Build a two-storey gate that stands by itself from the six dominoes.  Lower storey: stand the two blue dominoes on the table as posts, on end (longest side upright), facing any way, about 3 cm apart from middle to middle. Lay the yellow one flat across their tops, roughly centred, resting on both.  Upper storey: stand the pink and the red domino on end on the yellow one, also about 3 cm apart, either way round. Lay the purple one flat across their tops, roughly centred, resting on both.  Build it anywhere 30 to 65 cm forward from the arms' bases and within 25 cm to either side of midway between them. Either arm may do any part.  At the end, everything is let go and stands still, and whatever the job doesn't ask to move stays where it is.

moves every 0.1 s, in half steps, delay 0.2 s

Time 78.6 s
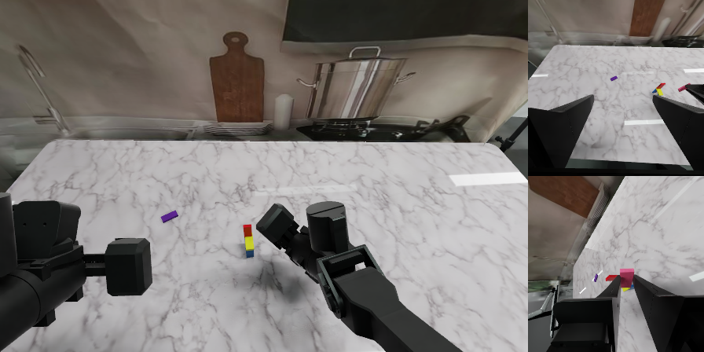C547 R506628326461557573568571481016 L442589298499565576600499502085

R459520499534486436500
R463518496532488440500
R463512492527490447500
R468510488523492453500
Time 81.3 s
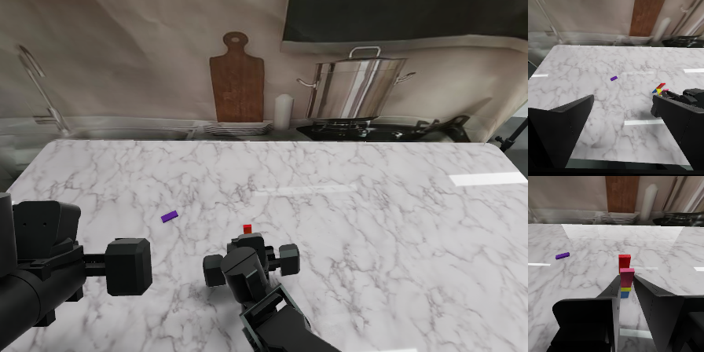C547 R492637325487543589599500515016 L442589298499565576600499502085

R501510498
R500500500
hold
hold
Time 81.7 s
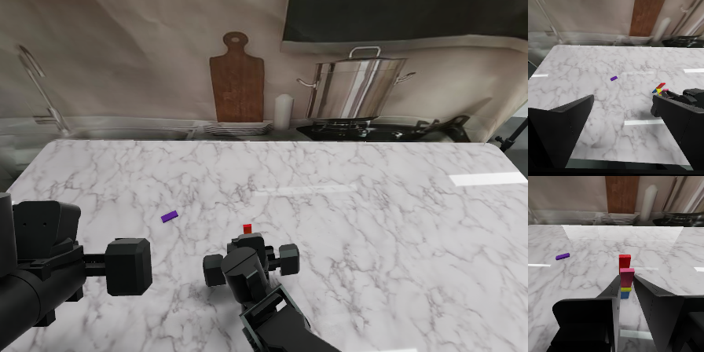C547 R492637325486543589599500515016 L442589298499565576600499502085

R500504500
hold
R498502499502500501518
R501504498500500500518
R500502500500500500509
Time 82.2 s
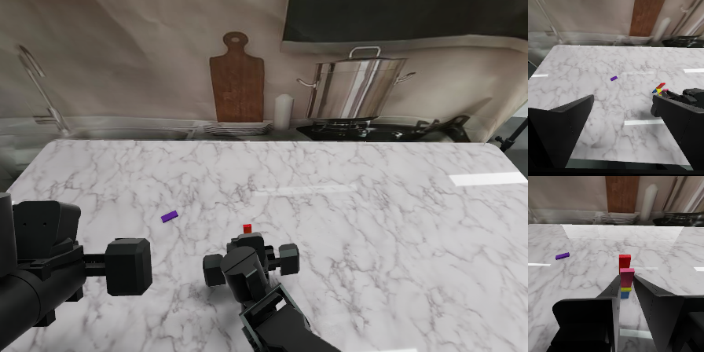C547 R492637325487543589599500515020 L442589298499565576600499502085

hold
hold
hold
hold
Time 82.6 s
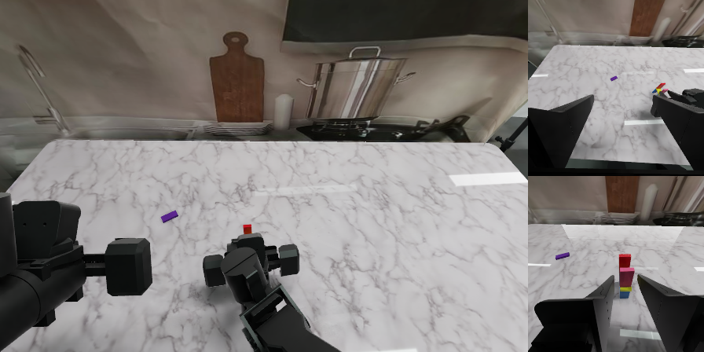C547 R492637325487543589599500515033 L442589298499565576600499502085

R500460500
R501418498
R509408485
R517430468
R525442454498498499540
R529440448500496500540
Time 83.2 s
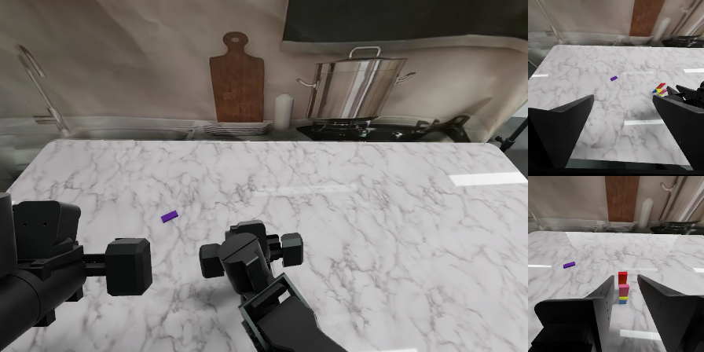C547 R493623323486543589599500515033 L442589298499565576600499502085

R534440443500498500538
R536442440500498500516
R534440436500496500505
R537442434
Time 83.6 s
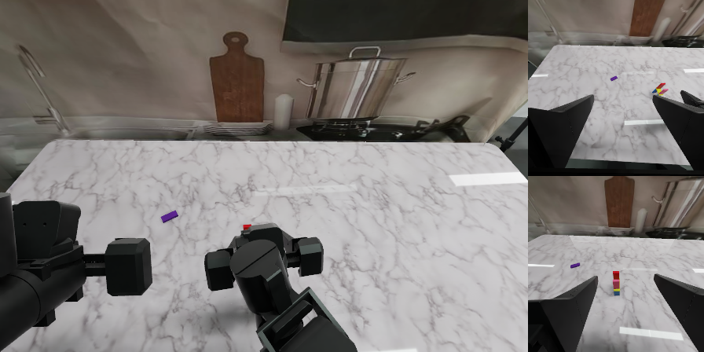C547 R499611313485543589599501516084 L442589298499565576600499502085

R540440433500496500500
R539440430
R540440426500496500500
R543440425500496500500
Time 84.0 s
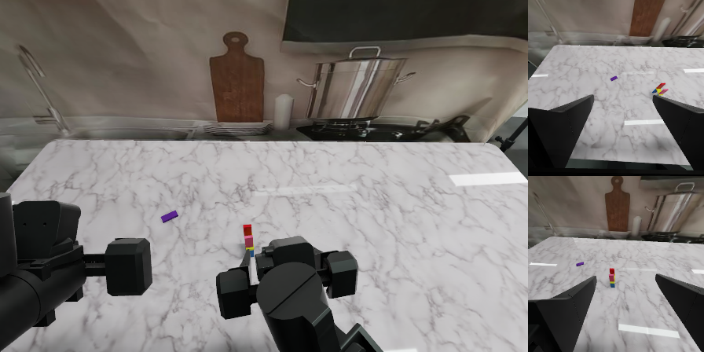C547 R506599300483543589598501518086 L442589298499565576600499502085

R545440425500494500500
R544440424500494500500
R526466453
R509488485
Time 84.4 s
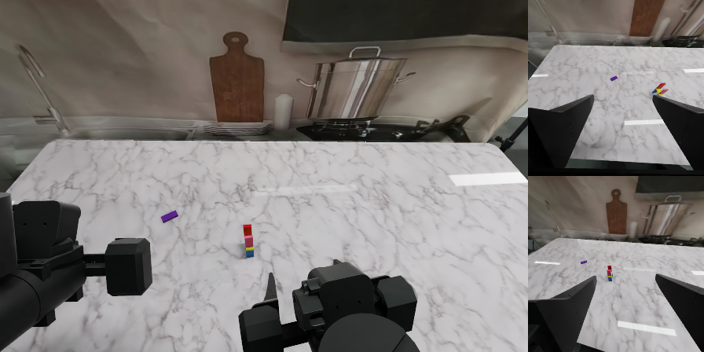C547 R514586285480542588598501521086 L442589298499565576600499502085

hold
hold
hold
hold
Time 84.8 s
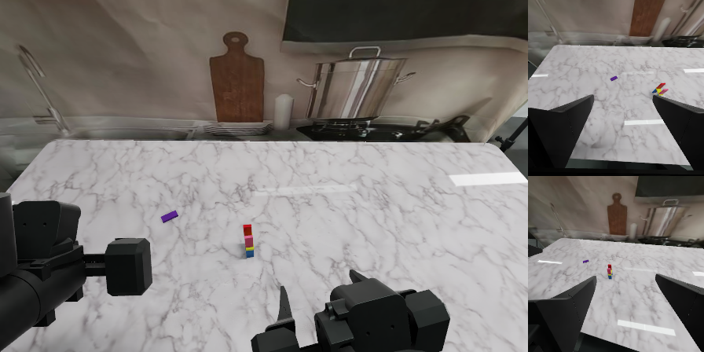C547 R516583281479542588597501522086 L442589298499565576600499502085

L500500504
L500504516496504502500
L502508536493510503500
L503514553491516507500
L503522569490518508500
L502532583488522509500
L500544593486526508500
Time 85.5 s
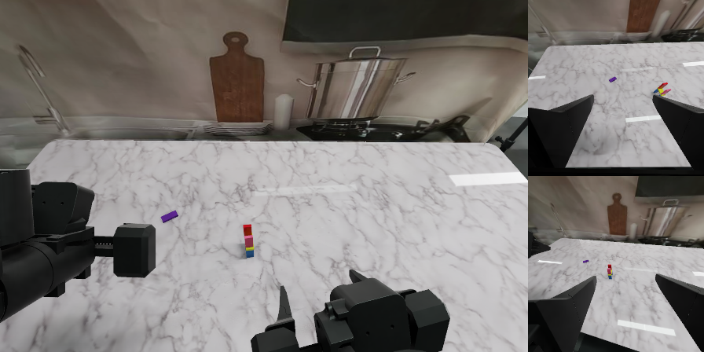C547 R516583281479542588597501522086 L442591306502569572600502495085

L496554600487528506500
L493570601487530506500
L491580600488530504500
L487594595488530504500
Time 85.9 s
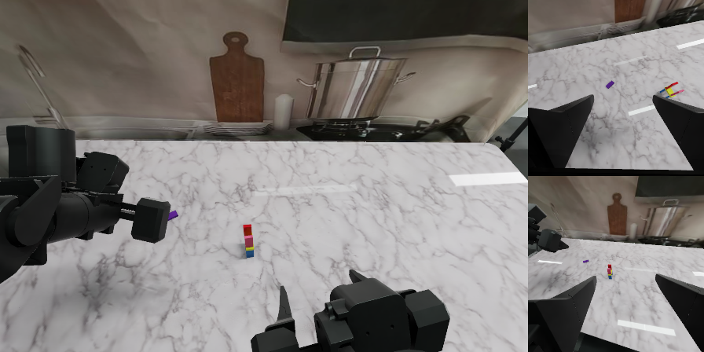C547 R516583281479542588597501522086 L442601325511576564597505477085

L486600590491530504500
L485604580493528500500
L485606568494526499500
L486600555494524499500
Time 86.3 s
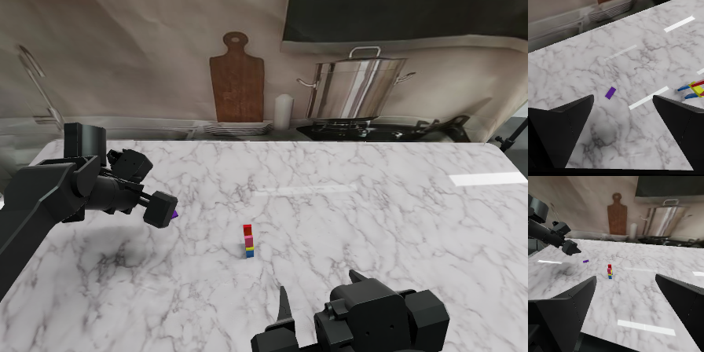C547 R516583281479542588597501522086 L439621343522581555590504457085

L486592543496520500500
L489576531498516499500
L492558521499512497500
L497532512499508497500
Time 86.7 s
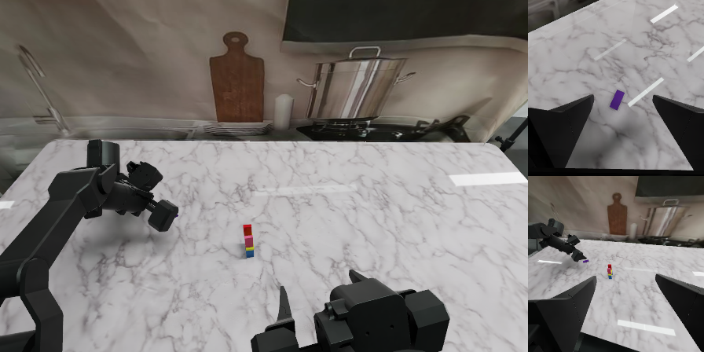C547 R516583281479542588597501522086 L436641353531582547583501444085

L500512504
hold
hold
hold
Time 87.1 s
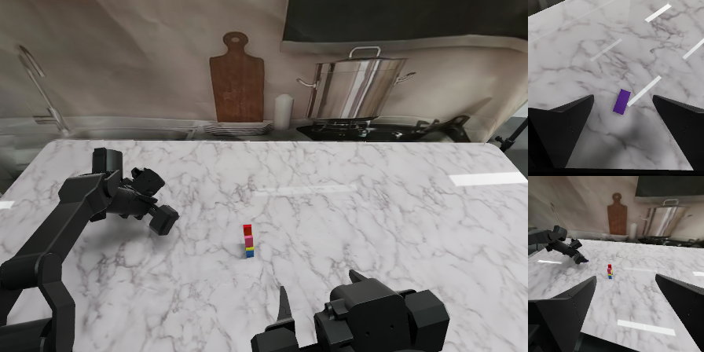C547 R516583281479542588597501522086 L435647355534582546580500440085

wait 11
L500506500500500500463
L502508501500500500463
L499508502500500500478
L500510500
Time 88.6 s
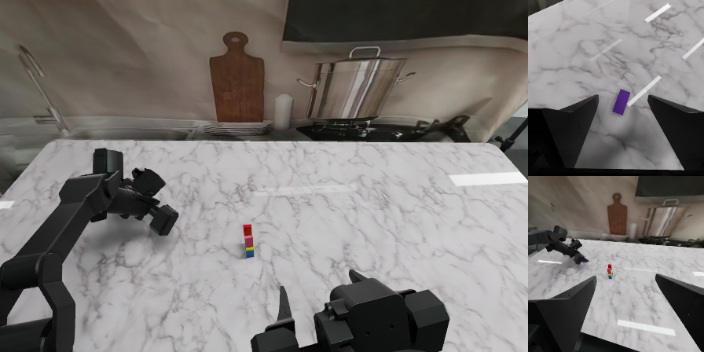C547 R516583281479542588597501522086 L435647355535582546580500440060

L500508500499500502507
L500508500
L502508501
L500510500
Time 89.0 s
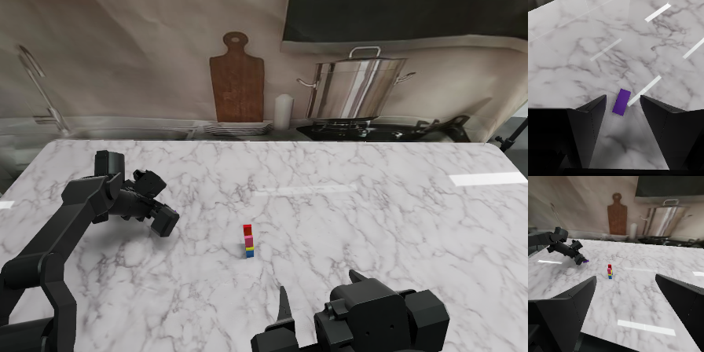C547 R516583281479542588597501522086 L436649355534582545580500440048

L500510500
L500510500
L500510500
L498508499
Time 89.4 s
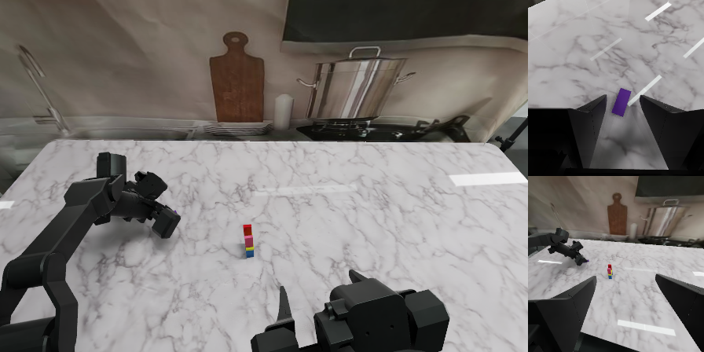C547 R516583281479542588597501522086 L436650355534582545580500440047

L500508500
L498512499
L500510500
L498508499
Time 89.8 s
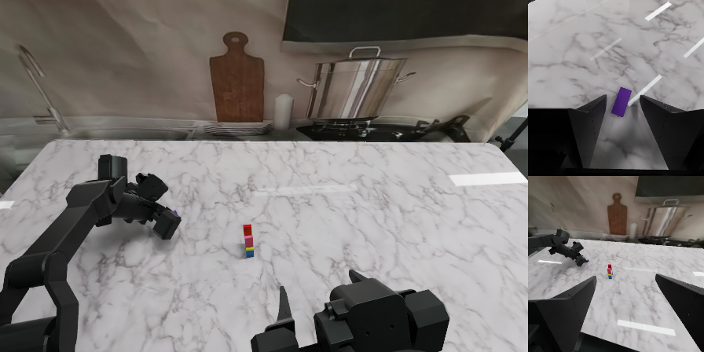C547 R516583281479542588597501522086 L436652355534582545580500440047

L498506499
L500508500
L498510499
L500508500
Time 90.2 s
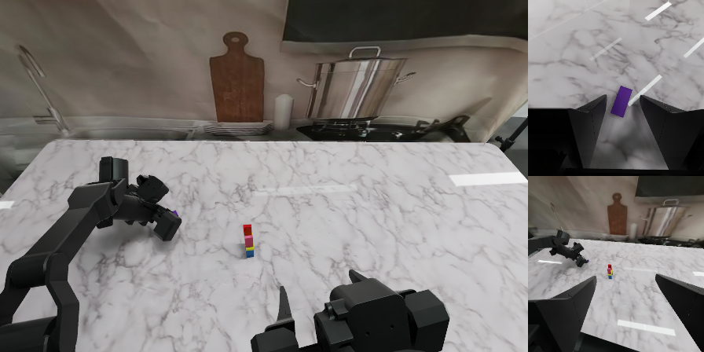C547 R516583281479542588597501522086 L436653355534582545580500440047

L500508500
L500500500
hold
L500504500
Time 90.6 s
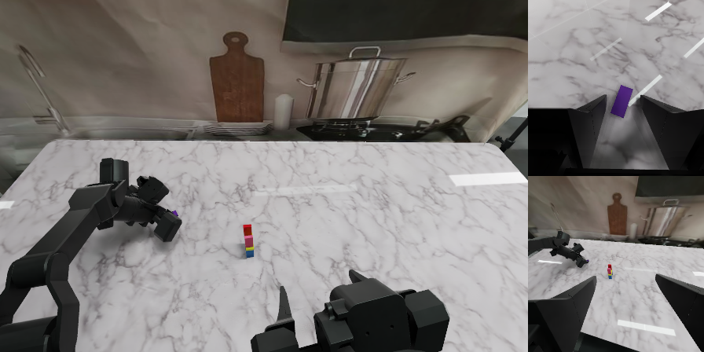C547 R516583281479542588597501522086 L436654355534582546580500440047

hold
hold
L498502499500500500495
L500502500500500500495
L500504500500500500495
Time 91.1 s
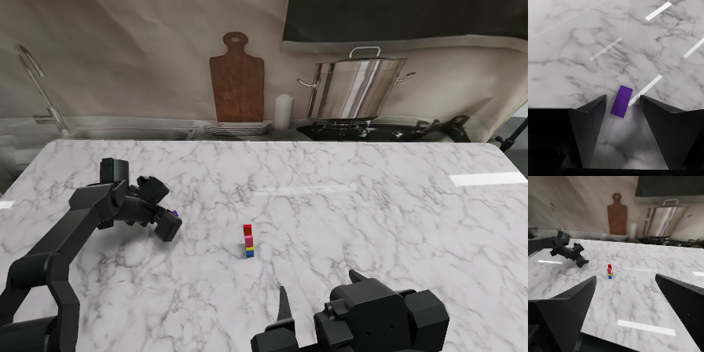C547 R516583281479542588597501522086 L436654355534582545580500440047

L500502500500500500495
L498500499500500500495
L500502500500500500495
L497502501500500500495
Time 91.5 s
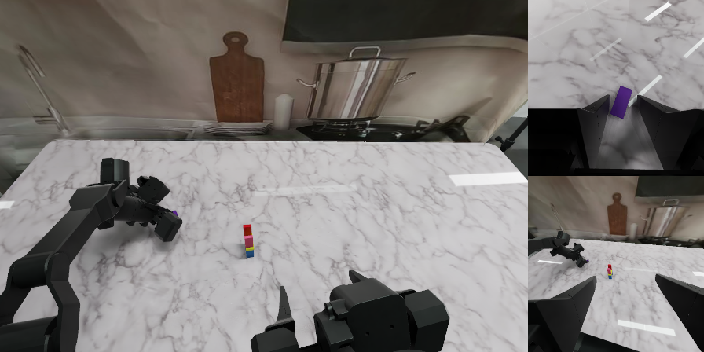C547 R516583281479542588597501522086 L436654355535582546580500440034

L500502500500500500495
L500502500500500500495
L498502499500500500495
L498502499500500500495
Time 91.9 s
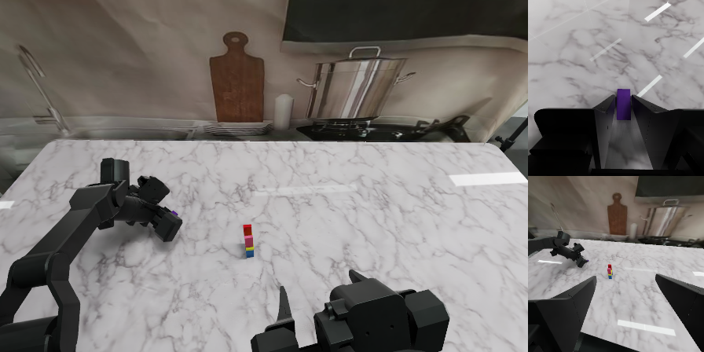C547 R516583281479542588597501522086 L436654355535582546580500440026

L498502499499500502495
L498502499497498501495
L500500500500498500495
L499500502500500500495
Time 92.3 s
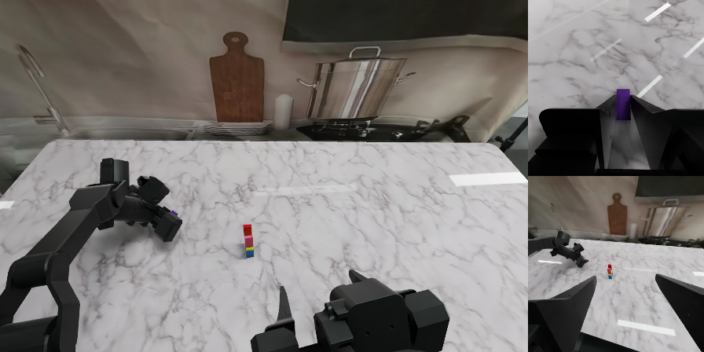C547 R516583281479542588597501522086 L436654355535582546580500439018

L498502499500500500495
L498500499500500500495
L498482499500500500508
L497462501
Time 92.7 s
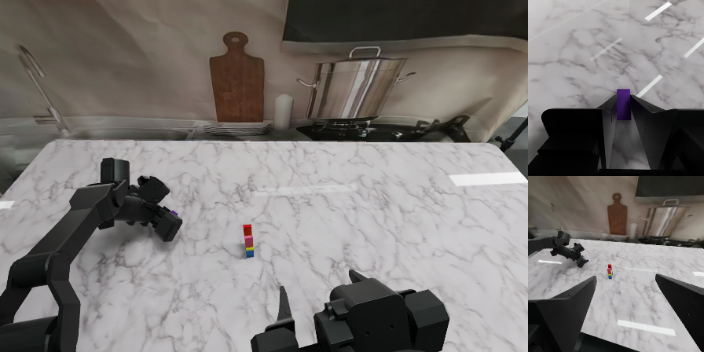C547 R516583281479542588597501522086 L436654355534582546580500440017

L510452495495488501500
L523454488490478501500
L534456483489472503500
L538456479490474501500
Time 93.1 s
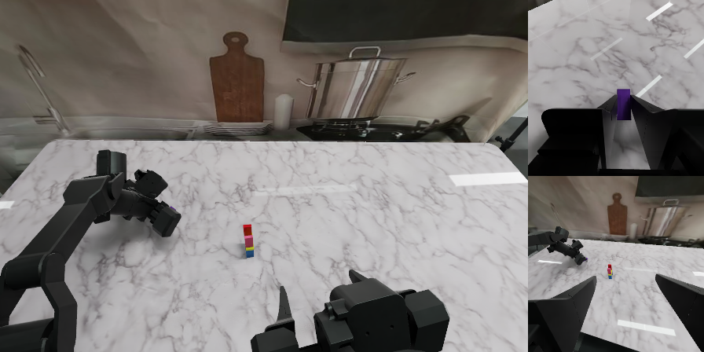C547 R516583281479542588597501522086 L437647354532583545582500443017

L539456477492474502500
L542456476492474502500
L546456474493474503500
L547458472495476501500
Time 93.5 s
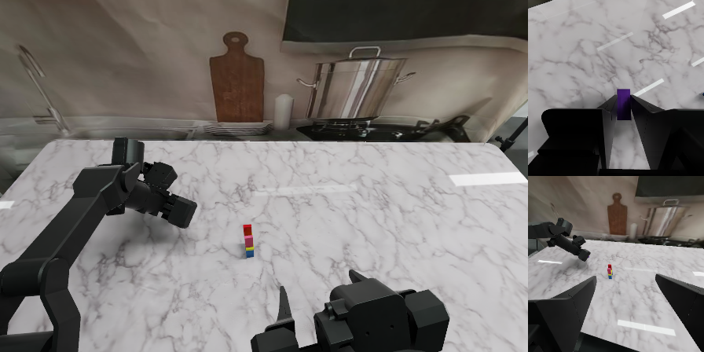C547 R516583281479542588597501522086 L445638351522587544591498459017

L549456473496476502500
L550456472499476502500
L550456472501476503500
L552456471501478503500
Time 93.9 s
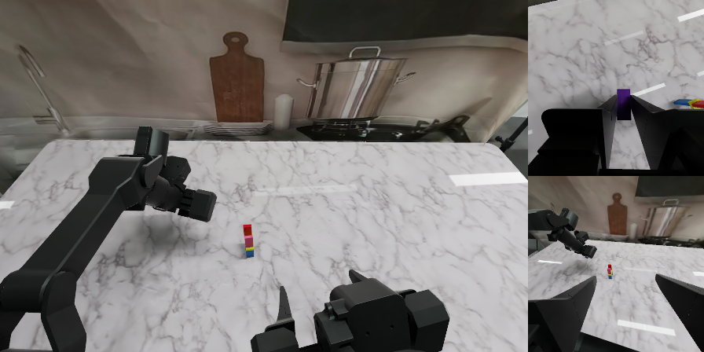C547 R516583281479542588597501522086 L455630345512589544597499475017

L532474482499486502500
L510490495
L495500501
hold
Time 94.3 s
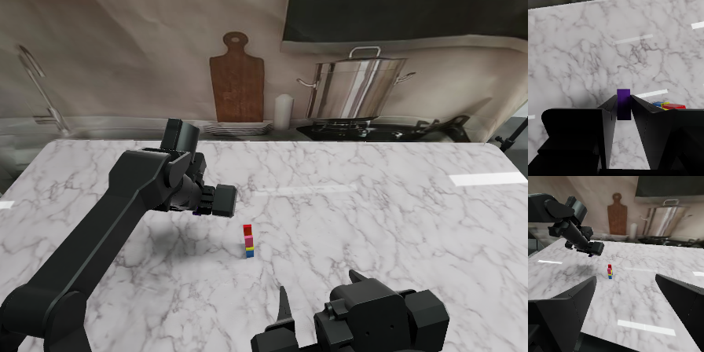C547 R516583281479542588597501522086 L463623341505589546599501487017

hold
hold
L508502498500498500500
L531506491503492499500
L561510480504484500500
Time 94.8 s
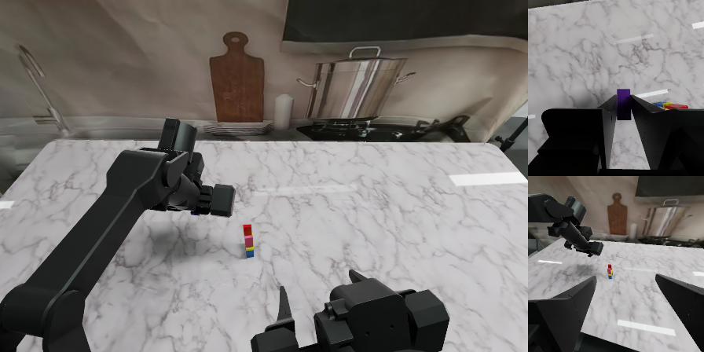C547 R516583281479542588597501522086 L463623341505589545599501487017

L581514470507476500500
L591512461510474499500
L590512456512474496500
L581510455512476496500
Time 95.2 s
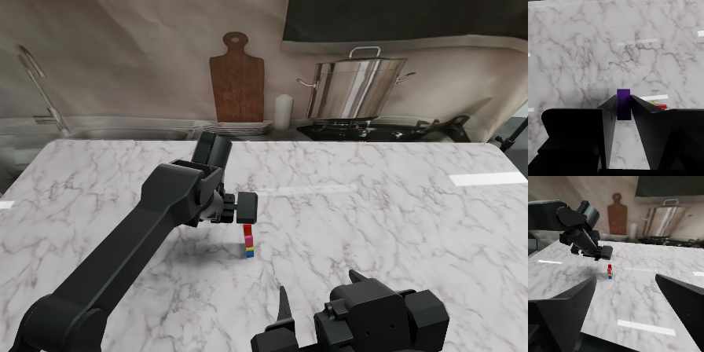C547 R516583281479542588597501522086 L476625336499587549600502499017

L560506462512480496500
L537502473509486496500
L513498489505494499500
hold
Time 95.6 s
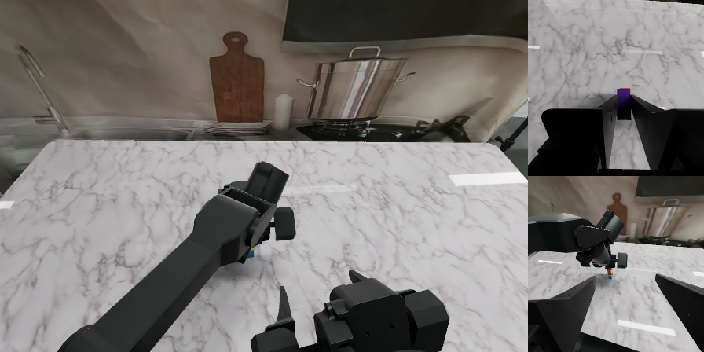C547 R516583281479542588597501522086 L490627328492583555599500514017

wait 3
L498500503
L499504506
L499506509
L499506509
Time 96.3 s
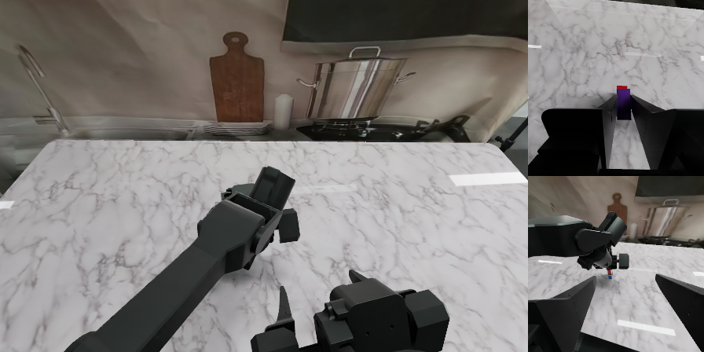C547 R516583281479542588597501522086 L491627328492582556599500515017

L499504506
L500502504
L501506505497502501500
L499506509
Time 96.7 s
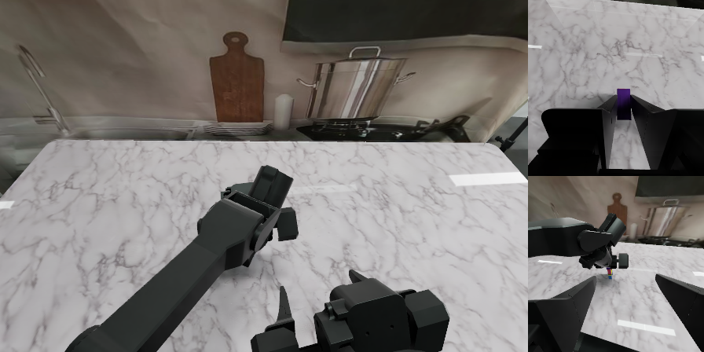C547 R516583281479542588597501522086 L490628329491582556599500516017

L498506508
L499504506
L501504503
L503506502
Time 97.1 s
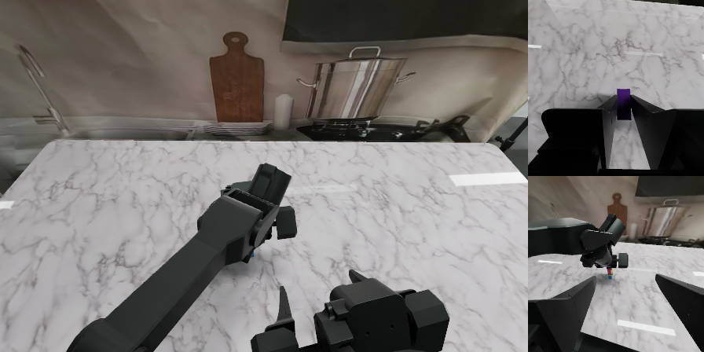C547 R516583281479542588597501522086 L490629330491583555599500515017

L503508499
L500506500
L501506498
L500504500
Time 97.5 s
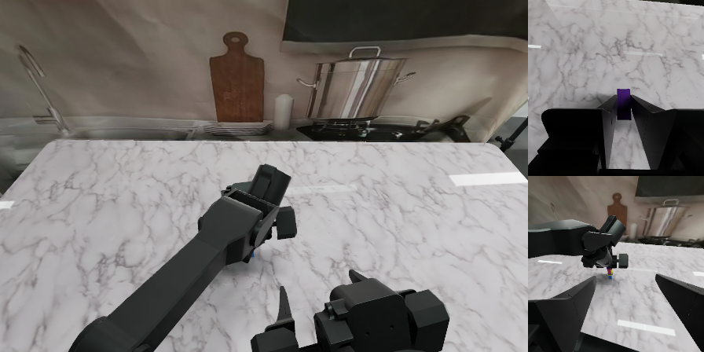C547 R516583281479542588597501522086 L490630331492583555599500515017

L503506499
L503504499
L503504499
L500506500
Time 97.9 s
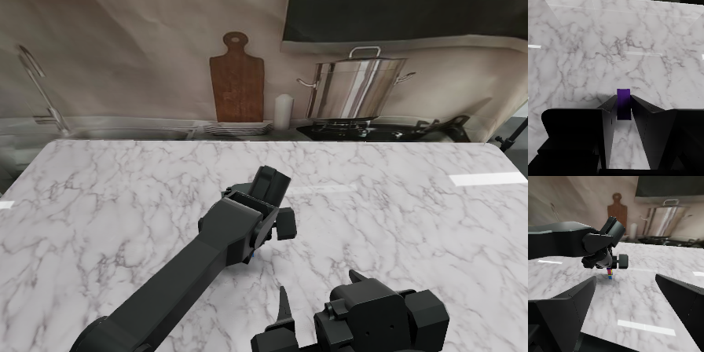C547 R516583281479542588597501522086 L490631331492583556599500515017

L500506500
L500508500
L500500500
L500500500
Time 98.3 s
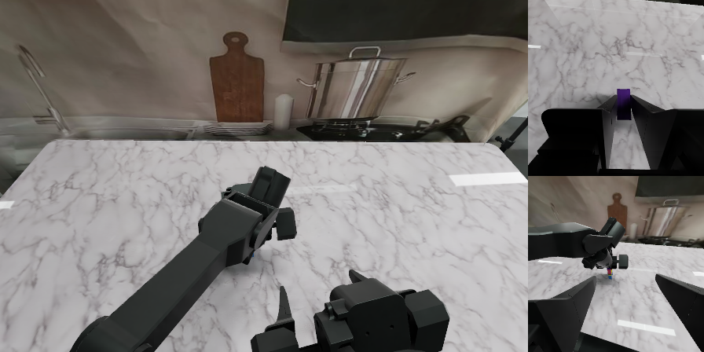C547 R516583281479542588597501522086 L490631331492582556599500515017

hold
hold
hold
L500502500500500500517
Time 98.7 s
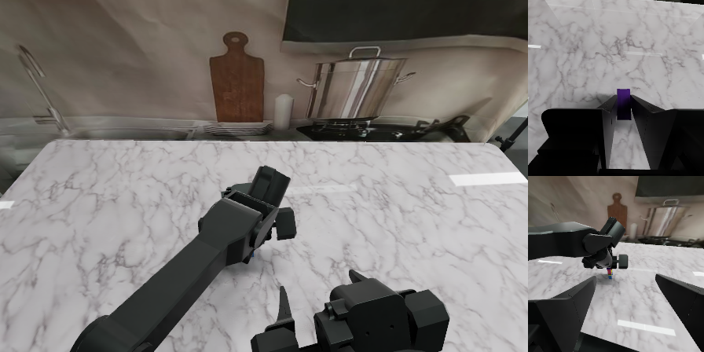C547 R516583281479542588597501522086 L490631331492583556599500515017

L500500500501500498517
L501502498500500500510
hold
hold
hold
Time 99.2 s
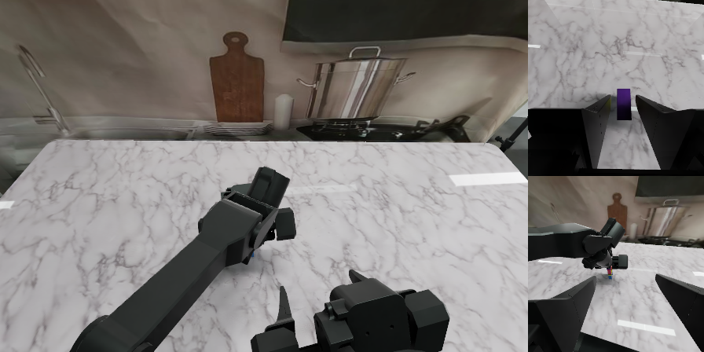C547 R516583281479542588597501522086 L490631331492583556599500515034

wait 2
L500474500
L500448500
L495438485
L487444471
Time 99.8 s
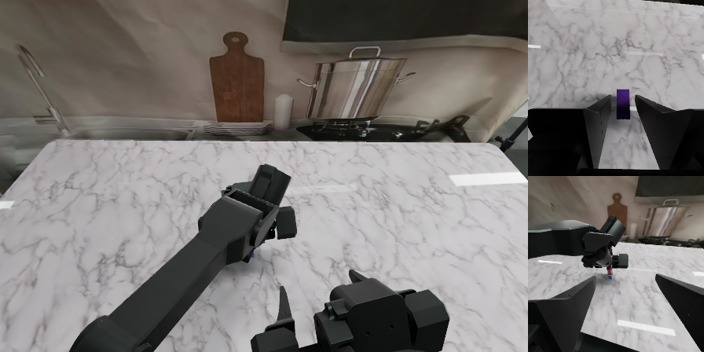C547 R516583281479542588597501522086 L490628331492583555599500515034

L484448460
L484448453500502500500
L480446448500502500540
L476446446500502500540
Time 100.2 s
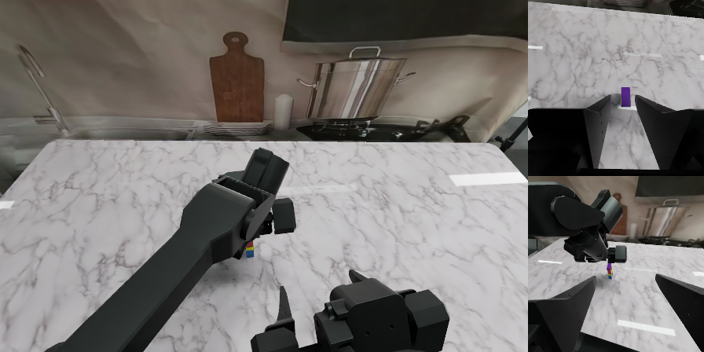C547 R516583281479542588597501522086 L488616325492583556599500515034

L487468467500502500539
L496492488500500500517
L501504498500500500505
hold
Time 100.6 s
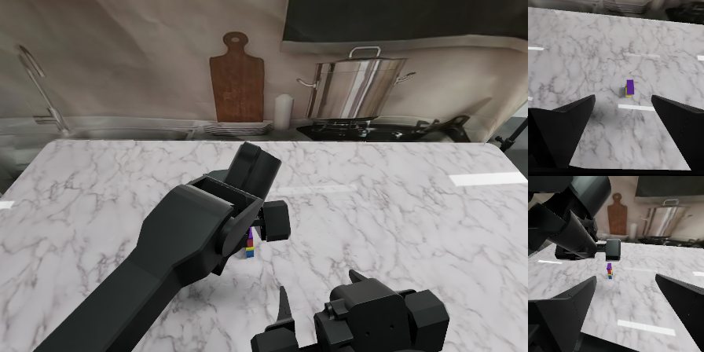C547 R516583281479542588597501522086 L485607317493582556599500514083

hold
hold
hold
hold
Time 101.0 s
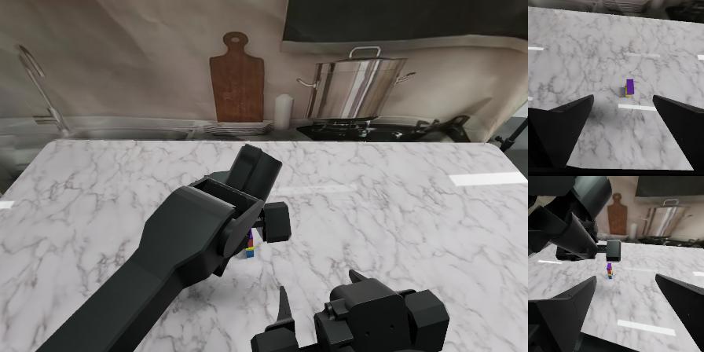C547 R516583281479542588597501522086 L485608317493582556599500514085

hold
hold
hold
hold
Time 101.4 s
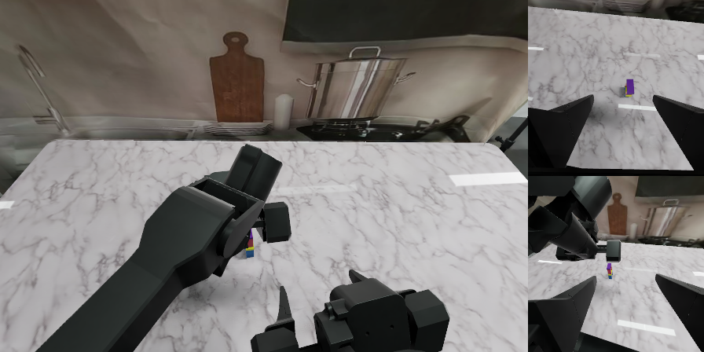C547 R516583281479542588597501523086 L485608317493582556599500514085

hold
hold
hold
hold
